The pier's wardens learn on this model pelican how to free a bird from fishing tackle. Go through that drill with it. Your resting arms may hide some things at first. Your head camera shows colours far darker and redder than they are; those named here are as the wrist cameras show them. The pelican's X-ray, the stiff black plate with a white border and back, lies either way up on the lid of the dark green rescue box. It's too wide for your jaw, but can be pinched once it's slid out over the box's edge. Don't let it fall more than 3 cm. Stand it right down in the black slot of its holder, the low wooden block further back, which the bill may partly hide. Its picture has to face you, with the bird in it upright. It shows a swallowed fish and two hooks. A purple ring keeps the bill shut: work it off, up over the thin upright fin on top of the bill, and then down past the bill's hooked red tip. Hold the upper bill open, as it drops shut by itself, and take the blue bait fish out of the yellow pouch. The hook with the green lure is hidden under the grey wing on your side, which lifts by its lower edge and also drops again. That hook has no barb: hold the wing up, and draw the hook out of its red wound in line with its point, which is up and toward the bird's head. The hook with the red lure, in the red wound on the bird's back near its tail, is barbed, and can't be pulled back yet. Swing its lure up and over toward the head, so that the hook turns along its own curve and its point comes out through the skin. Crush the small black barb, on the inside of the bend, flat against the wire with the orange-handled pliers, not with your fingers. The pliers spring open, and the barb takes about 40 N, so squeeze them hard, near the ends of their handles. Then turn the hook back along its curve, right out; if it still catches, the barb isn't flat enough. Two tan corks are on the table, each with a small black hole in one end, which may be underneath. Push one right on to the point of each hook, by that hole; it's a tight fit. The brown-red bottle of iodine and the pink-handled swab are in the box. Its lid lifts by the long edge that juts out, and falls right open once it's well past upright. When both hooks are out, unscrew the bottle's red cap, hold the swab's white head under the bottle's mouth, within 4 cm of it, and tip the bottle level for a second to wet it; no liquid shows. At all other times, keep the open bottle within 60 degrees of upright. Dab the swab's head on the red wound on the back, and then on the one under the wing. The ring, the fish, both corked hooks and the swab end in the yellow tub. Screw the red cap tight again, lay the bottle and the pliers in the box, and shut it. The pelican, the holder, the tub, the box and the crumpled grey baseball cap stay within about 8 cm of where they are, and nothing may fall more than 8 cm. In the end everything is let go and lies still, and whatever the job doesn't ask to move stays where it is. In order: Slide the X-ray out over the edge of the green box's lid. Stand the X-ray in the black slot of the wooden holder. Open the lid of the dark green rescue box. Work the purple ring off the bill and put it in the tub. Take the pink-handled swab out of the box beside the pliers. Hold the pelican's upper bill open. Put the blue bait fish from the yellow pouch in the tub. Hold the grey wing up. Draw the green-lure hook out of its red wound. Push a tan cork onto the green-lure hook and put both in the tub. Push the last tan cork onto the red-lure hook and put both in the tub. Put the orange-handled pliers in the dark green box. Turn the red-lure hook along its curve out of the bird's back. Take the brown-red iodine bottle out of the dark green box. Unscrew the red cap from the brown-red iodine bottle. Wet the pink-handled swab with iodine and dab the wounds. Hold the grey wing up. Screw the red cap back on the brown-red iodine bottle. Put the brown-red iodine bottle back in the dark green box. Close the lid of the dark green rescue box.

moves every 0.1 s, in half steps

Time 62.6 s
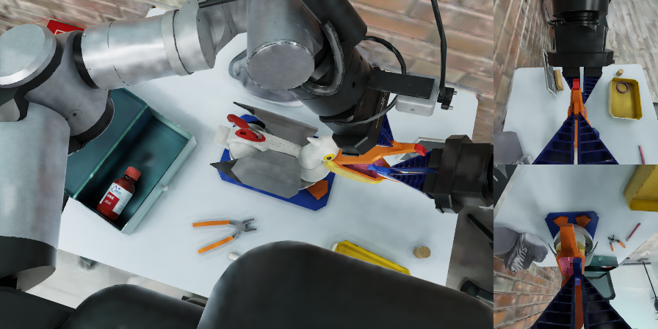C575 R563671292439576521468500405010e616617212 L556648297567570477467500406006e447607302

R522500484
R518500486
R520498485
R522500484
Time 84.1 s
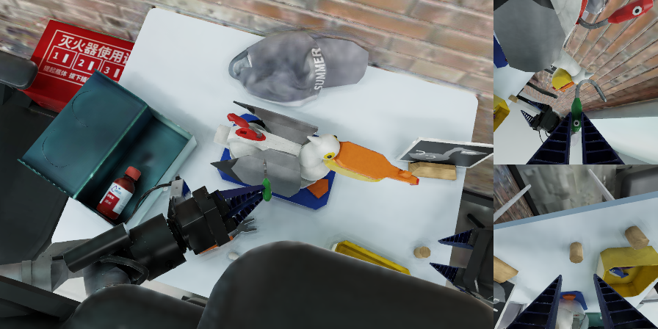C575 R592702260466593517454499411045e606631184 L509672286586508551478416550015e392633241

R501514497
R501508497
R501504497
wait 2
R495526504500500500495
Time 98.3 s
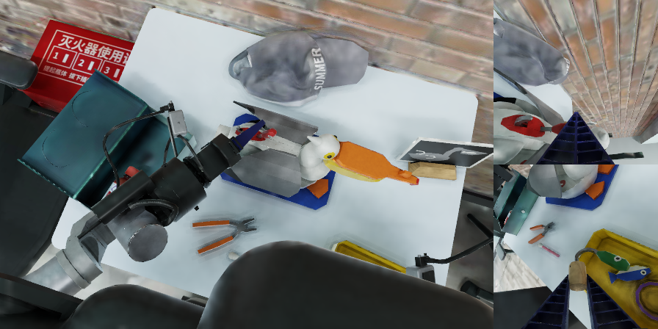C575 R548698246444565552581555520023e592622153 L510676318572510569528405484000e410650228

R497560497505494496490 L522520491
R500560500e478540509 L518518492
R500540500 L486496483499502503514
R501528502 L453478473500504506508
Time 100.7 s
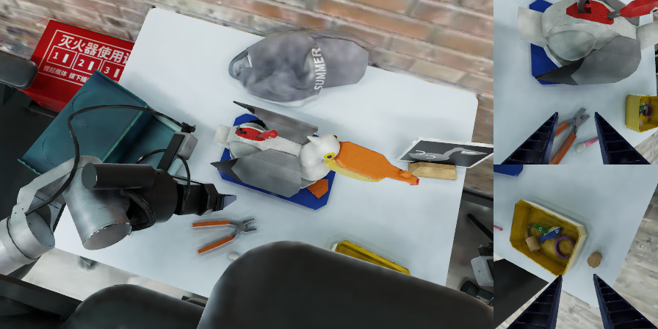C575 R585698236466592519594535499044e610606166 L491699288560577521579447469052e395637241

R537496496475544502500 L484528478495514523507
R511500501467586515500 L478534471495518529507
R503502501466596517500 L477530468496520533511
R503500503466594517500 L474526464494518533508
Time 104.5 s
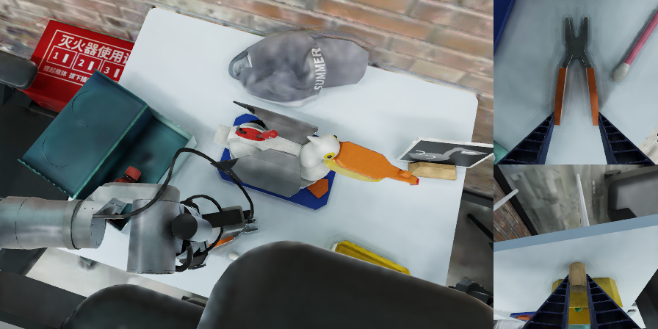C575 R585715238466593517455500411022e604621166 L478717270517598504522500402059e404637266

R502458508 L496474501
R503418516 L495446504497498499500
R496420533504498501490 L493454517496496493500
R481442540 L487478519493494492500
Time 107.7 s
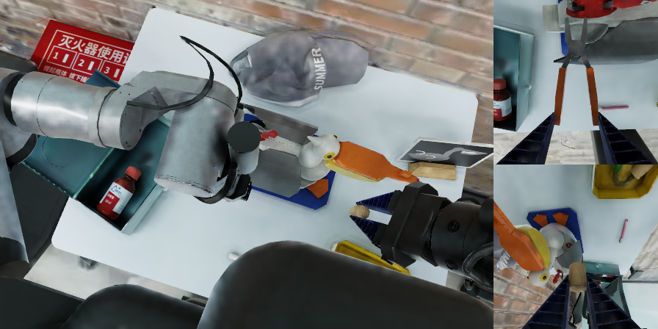C575 R545668276457585530455509411022e611628199 L488682287502600503594499467059e424612296

L504504505e509482508
Le504480507
hold
hold
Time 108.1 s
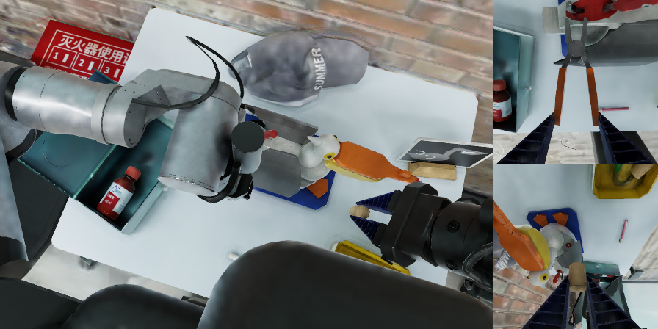C575 R545668276457585530455509411022e611628199 L488682288502600503594500467059e425610297

hold
L501498508496498501500
L502498514494496500500
L507498521
L507500521497498499500
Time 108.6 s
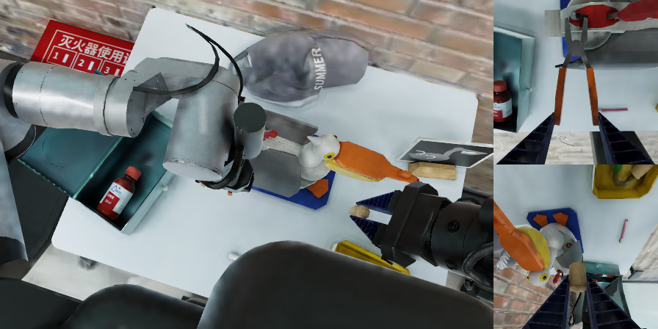C575 R545668276457585530455509411022e611628199 L489682291501600500595499468059e425609298

L508500518e506482506
L510500518e506482506
L502500512500500500490
hold
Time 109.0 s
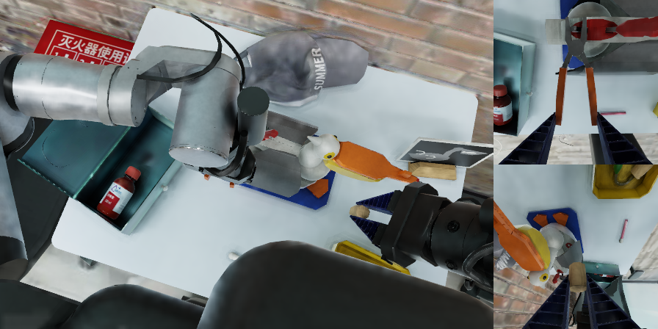C575 R545668276457585530455509411022e611628199 L490682293502600500595498469055e426607298

L502500499500502500460
L502500499500502500460
L503500501500500500460
L505498503502500499471
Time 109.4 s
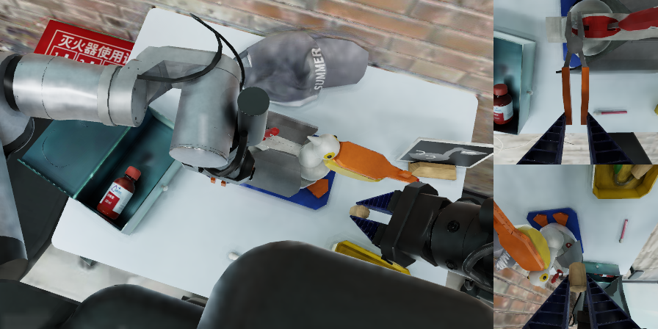C575 R545668276457585530455509411022e611628199 L489683293501600499595499469029e426607298

L505498503502500499471
L503498503501500497471
L503500503
L506500504
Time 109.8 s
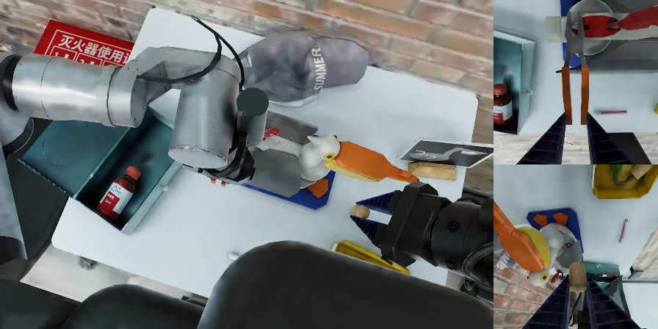C575 R545668276457585530455509411022e611628199 L489683293501600499595499469029e425607298

L506498504502500499527
L504498505502500499527
L503498503500502500521
hold
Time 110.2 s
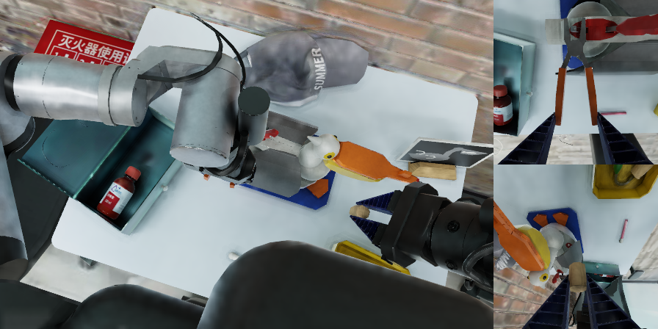C575 R545668276457585530455509411022e611628199 L490683293501600499595499469056e426607298

hold
hold
hold
L499498492
L496498487
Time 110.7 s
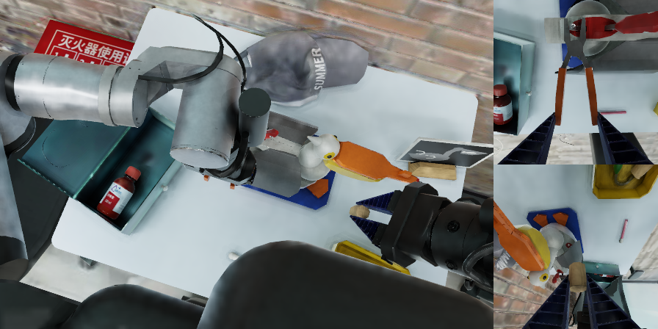C575 R545668276457585530455509411022e611628199 L490682293501600499595499468057e426607298

L496498487
L496498487
L494498487
L494498487
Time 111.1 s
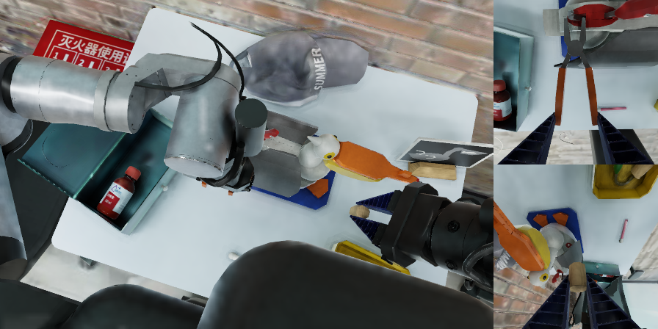C575 R545668276457585530455509411022e611628199 L489682290501600499595499468057e425607298

L496498493
Le496488501
Le496488501
hold
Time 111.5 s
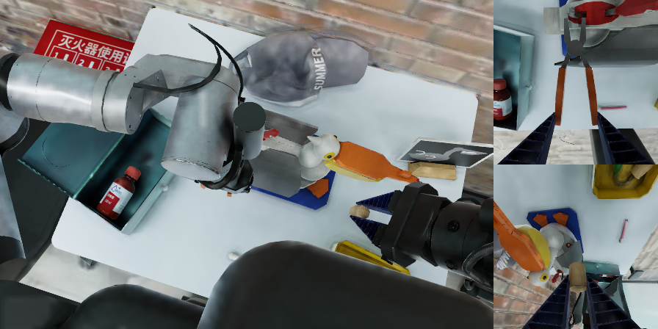C575 R545668276457585530455509411022e611628199 L489681289501600499595499468057e425606298

hold
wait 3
L496492489
L493480479
L496484489500454500500
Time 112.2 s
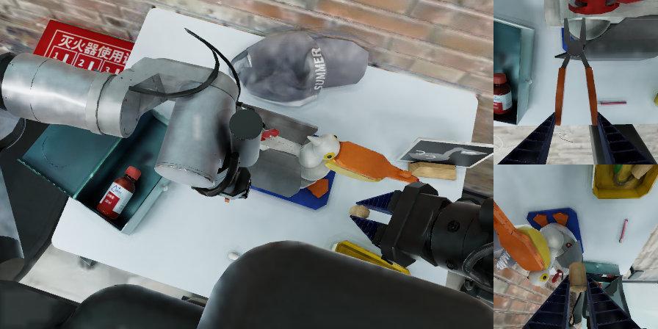C575 R545668276457585530455509411022e611628199 L488680286501600499597499476057e424605298

L500494500500408500500
L498500501500400500500
L501500502500400500500
L501500502500400500500
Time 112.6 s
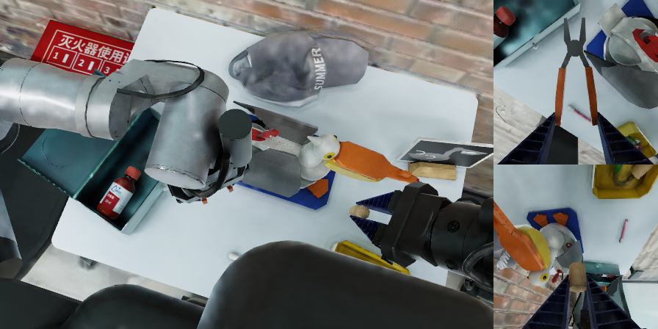C575 R545668276457585530455509411022e611628199 L488679287501600500586499551057e421606297

L501500502500398500500
L500500500498400501500
L500500500498400501500
L500500500500400500500
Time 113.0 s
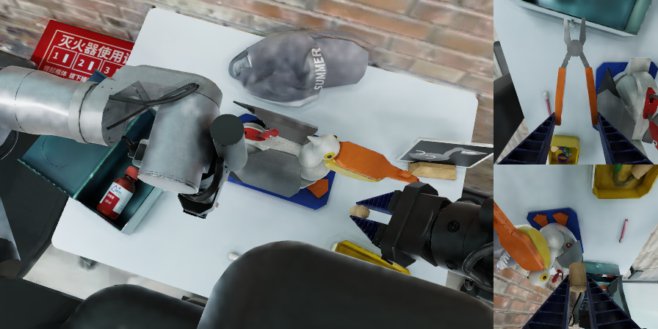C575 R545668276457585530455509411022e611628199 L488679287501600499533500594057e420608296

L500500500500400500500
L500500500500400500500
L502500499500400500500
L484506522497432499500
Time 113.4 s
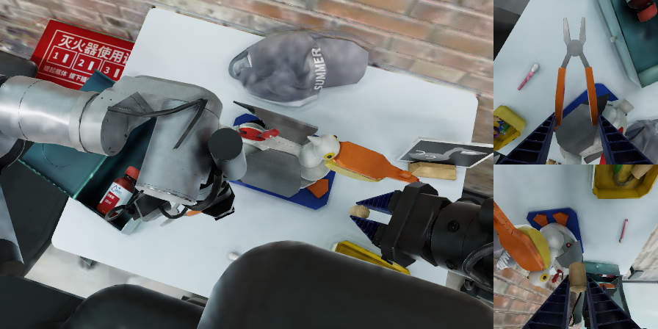C575 R545668276457585530455509411022e611628199 L487680288501600500453501588057e419612294

L467514547496464499500
L469514542496478501500
L471514539496478501500
L464516550496472501500e470482487
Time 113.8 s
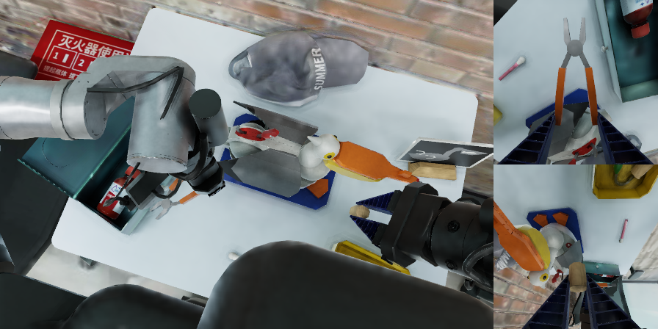C575 R545668276457585530455509411022e611628199 L480682297501600497436503577057e413610291

L467514542496476501500e476484491
L466516538496478501500
L460520547496472499500
L466516543498476501500
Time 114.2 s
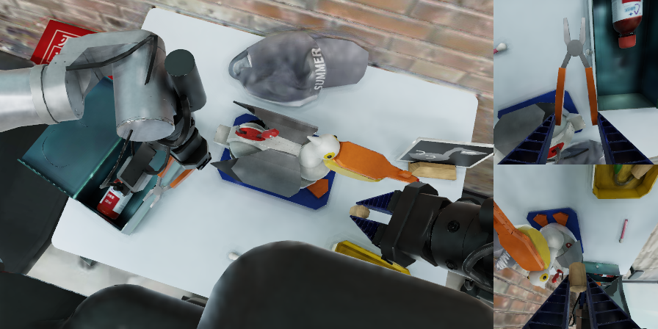C575 R545668276457585530455509411022e611628199 L473686305502600494423505564057e408608289

L467516540496478501500
L460520547496474499500
L463518542497476499500
L466522536497476499500
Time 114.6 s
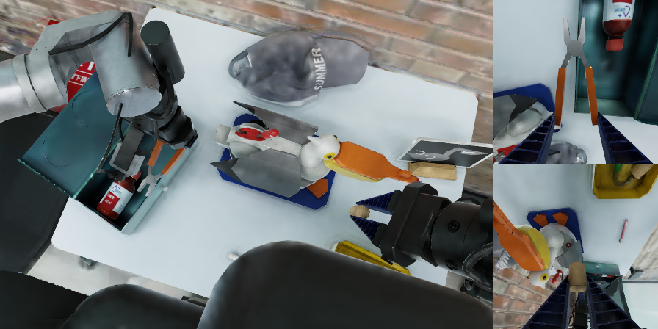C575 R545668276457585530455509411022e611628199 L467689313503600492415506552057e405607287

L464528543497472499500
L468522536497478499500
L480532523497484499500
L485548520497486499500e506534492
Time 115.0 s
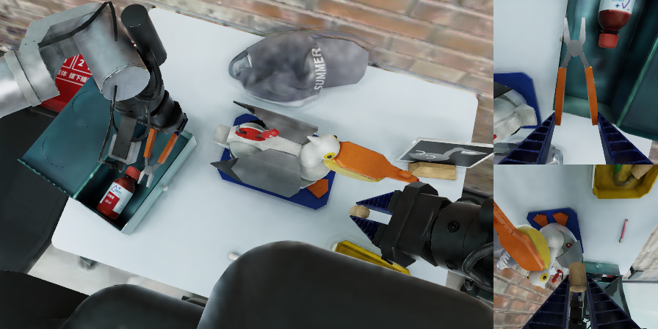C575 R545668276457585530455509411022e611628199 L461696320506599491407509537057e405610286

L488566508498492501500e510546492
L494570502
L499570498
L497554497
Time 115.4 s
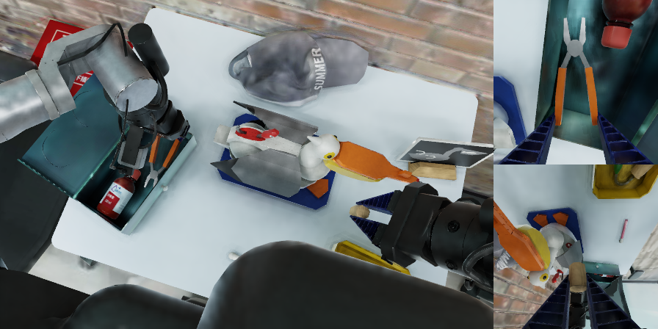C575 R545668276457585530455509411022e611628199 L460708321506599491407509535057e407617285

L495538497
L496518501500500500508
L497508499500500500508
hold
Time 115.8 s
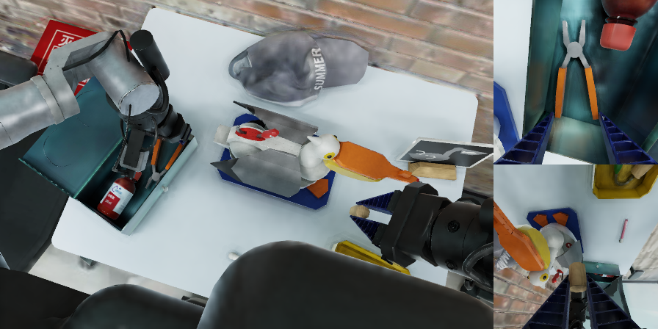C575 R545668276457585530455509411022e611628199 L459713321506599491406509534064e408619284

hold
hold
hold
L502472499
L502444499
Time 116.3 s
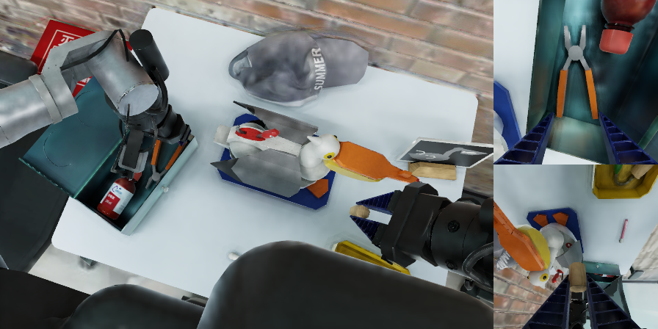C575 R545668276457585530455509411022e611628199 L459710320506599491406509534064e407618284

L502430506
L501430504
L501458504
L501486504e499504498
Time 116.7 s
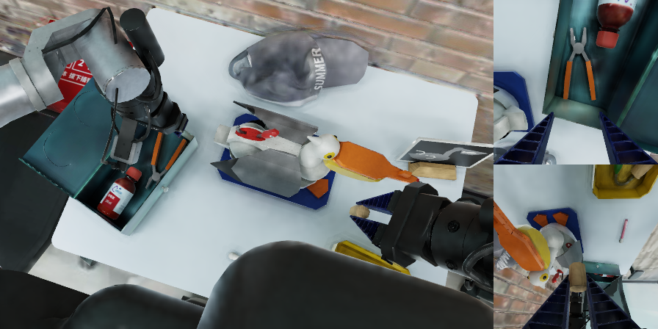C575 R545668276457585530455509411022e611628199 L460699321506599491407509534064e405613285

Le501510497
hold
hold
hold
L499496503508510491500
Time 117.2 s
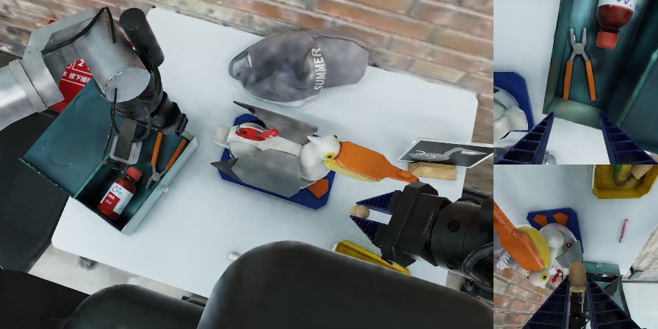C575 R545668276457585530455509411022e611628199 L460699321507599492407510536064e404613284

L499492504517520482500
L496490501520522479500
L498490501520522479500
L498490501518522479495
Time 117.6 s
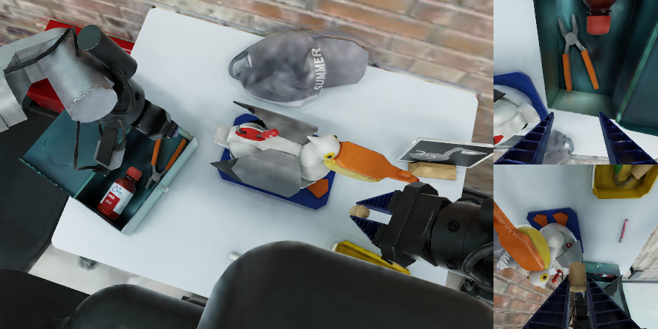C575 R545668276457585530455509411022e611628199 L460697322522597504417517553063e395608276

L498488501518522477495
L496488501520520477495
L494490502520520479500
L498490501520520479500
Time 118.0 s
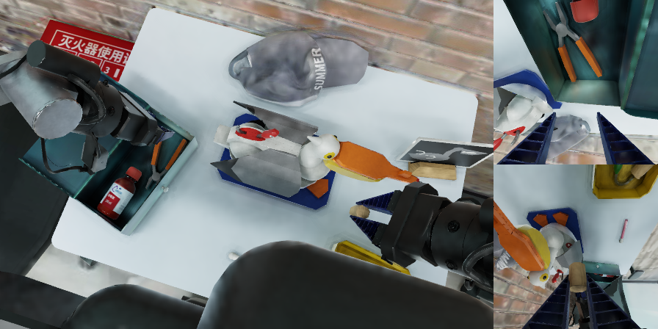C575 R545668276457585530455509411022e611628199 L460694322538592512430520568058e388603269

L499488503520518477500
L499486503520516477495
L497484505520512477495
L503478503520508472500e484536444
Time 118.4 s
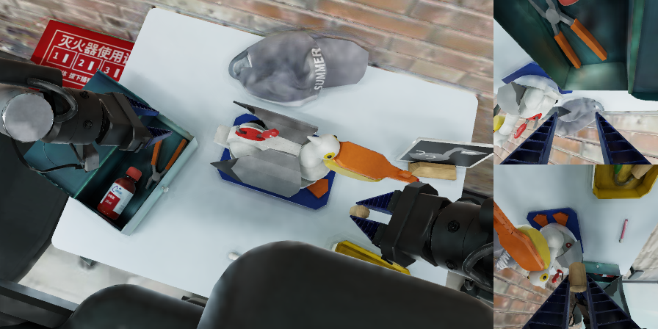C575 R545668276457585530455509411022e611628199 L462690323559578520446520582054e384604260

L507474502520504470500e487554433
L514470498517494469500
L520464496515486468500
L527460491509480470494
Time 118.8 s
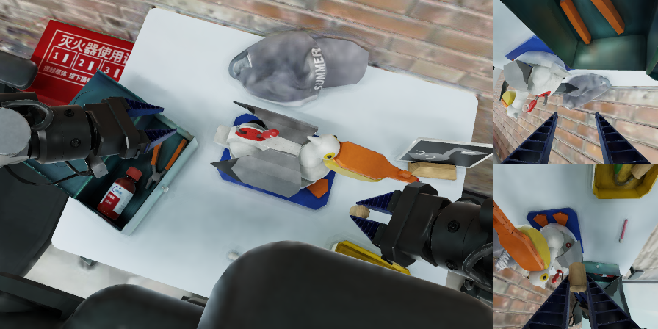C575 R545668276457585530455509411022e611628199 L466683322573560532446522582052e383615246

L529458493506474473494
L542458488505472475495
L551462483503472476500
L564476477503480484500
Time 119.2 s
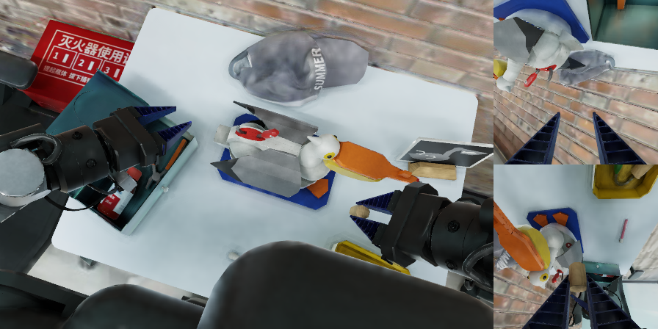C575 R545668276457585530455509411022e611628199 L475675320574545550435529570046e383617239

L570492477504486494500
L574494476506490498500
L572506475504496505495
L572516476504502511495
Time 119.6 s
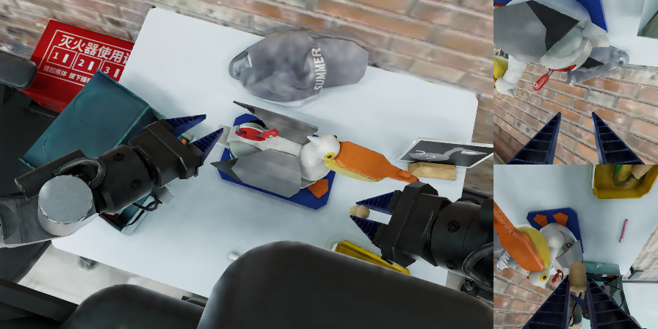C575 R545668276457585530455509411022e611628199 L487675317570543557430526566044e384613254

L568514482504502511500
L546508487502502506500
L537506490502502506500
L534510493501500508500
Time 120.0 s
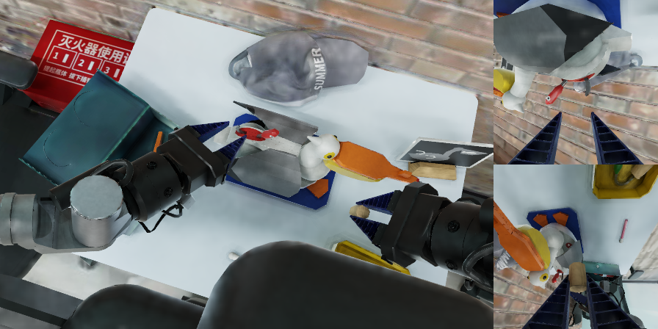C575 R545668276457585530455509411022e611628199 L497678314567547558429518568042e390619262

L535506491502500506500
L527506493
L521508493499500504500
L514506498
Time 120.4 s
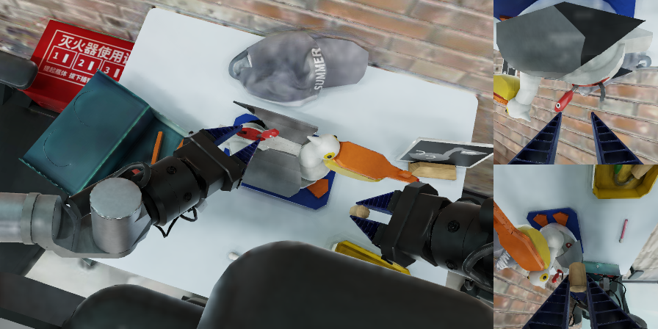C575 R545668276457585530455509411022e611628199 L503679313565549558428515568042e395624266

L514504498501502502500
L513506496501500504500
L511506496
L513504496
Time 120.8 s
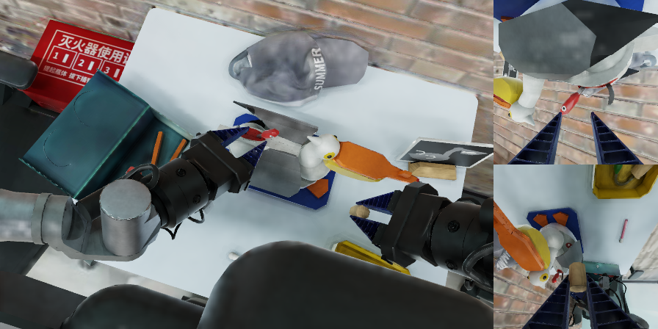C575 R545668276457585530455509411022e611628199 L507679312565549558428513568042e397627267

L508504498501500502500
L502504499
hold
hold
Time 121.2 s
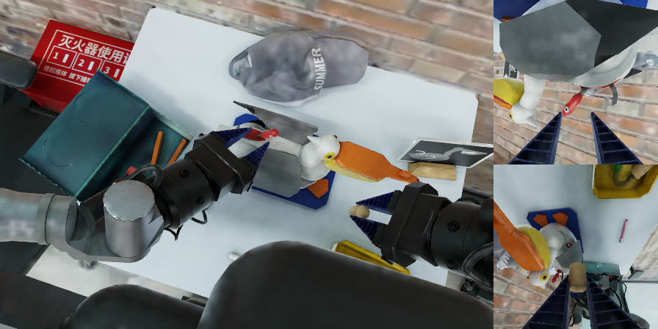C575 R545668276457585530455509411022e611628199 L508679312564549558428513568042e398628268

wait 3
L513512515
L528522527501502502500
L534524533
L534526533
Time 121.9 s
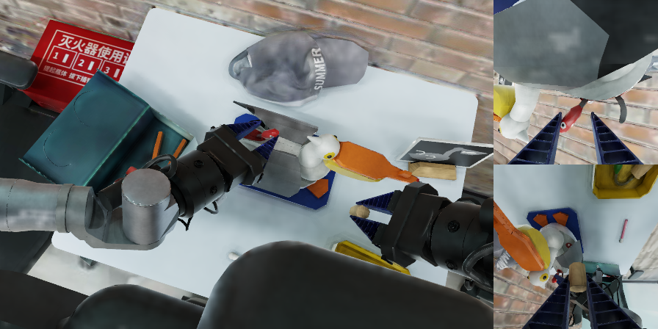C575 R545668276457585530455509411022e611628199 L512683316564550558428512569042e403631271

L514508518494492489500
L497488505487484479500
L489482499482482476494
L490480501482482476494
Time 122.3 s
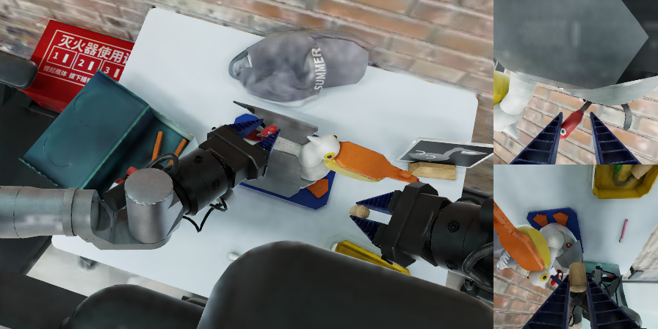C575 R545668276457585530455509411022e611628199 L513683318565547560424529559038e403635267

L488480502484480476495
L484482503483480474500e490520457
L482486504483480474500
L482486504484480476500
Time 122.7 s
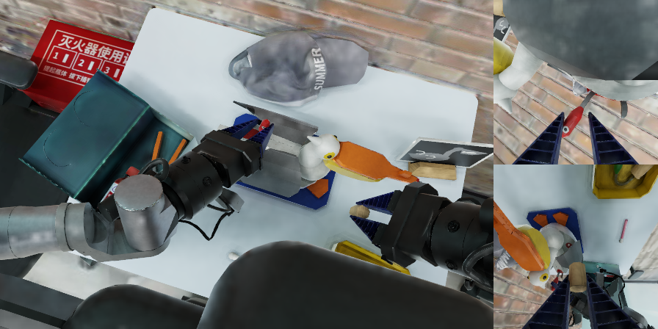C575 R545668276457585530455509411022e611628199 L510680318564543563424550542035e402638259

L482488504484480476500
L480488504484480476500
L480492504482480476494
L481494506483480474494
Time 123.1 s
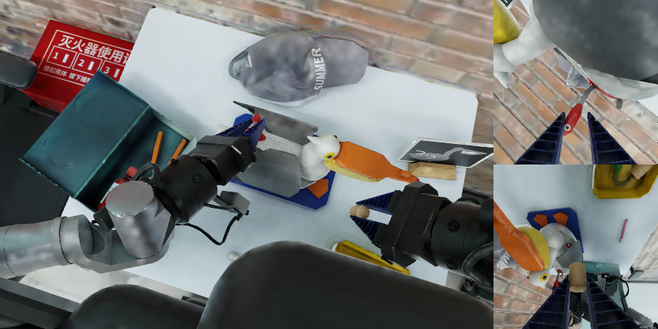C575 R545668276457585530455509411022e611628199 L507678319562540567431568524031e401641251

L479496507483480474494
L477500506482480476500
L475502508482480478500
L477502507482480476500
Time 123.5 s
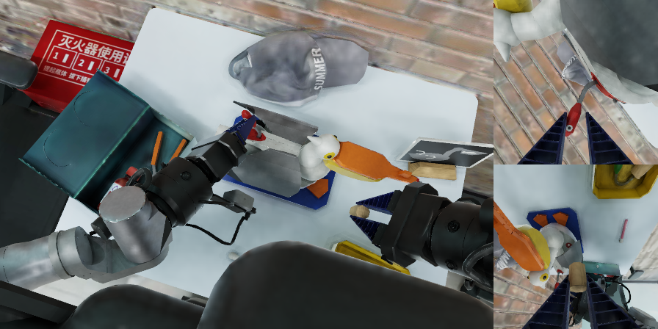C575 R545668276457585530455509411022e611628199 L503677320560538570441580507028e401643244

L477506507482478476500e512516452
L478508505484478476500e515518451
L480508504482480476494
L481508506482482476494
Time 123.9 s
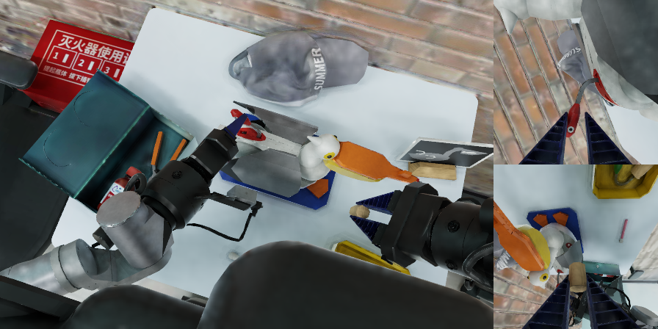C575 R545668276457585530455509411022e611628199 L500678320557537573457590488025e404647236

L480510509482480476492e522516457
L474518511482476478494e526516456
L474518511489484491478
L494504502497498499481
